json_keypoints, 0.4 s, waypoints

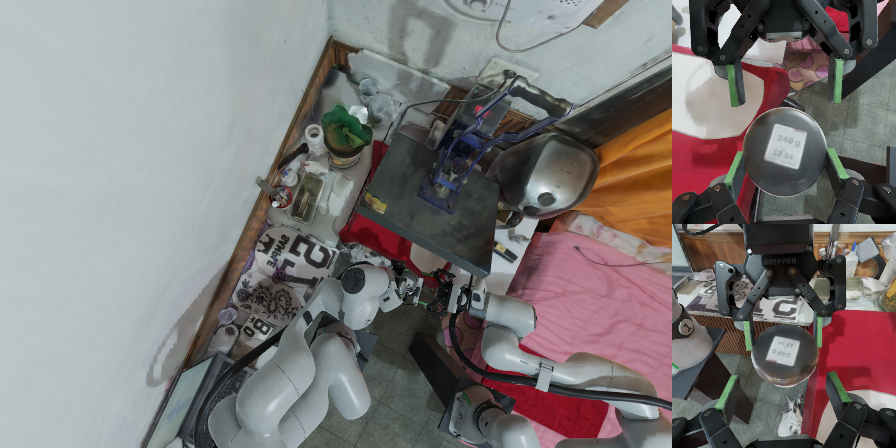R 336 161 205, -18 87 -46, 98 20 -1, 91. L 329 214 193, 11 -55 -83, -98 -20 0, 84. Camera 377 489 1319, 3 2 -100, 41 -91 0
{"right": {"points": [358.2, 56.7, 261.2, 282.2, 149.6, 205.9, 390.7, 171.9, 205.1]}, "left": {"points": [314.9, 279.8, 292.8, 277.6, 203.4, 193.4, 379.5, 224.7, 193.3]}}

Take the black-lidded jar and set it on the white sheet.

{"right": {"points": [358.5, 58.5, 264.2, 283.3, 151.8, 208.5, 392.0, 173.1, 207.6]}, "left": {"points": [314.4, 276.4, 296.1, 297.1, 201.9, 198.3, 359.5, 214.6, 198.3]}}
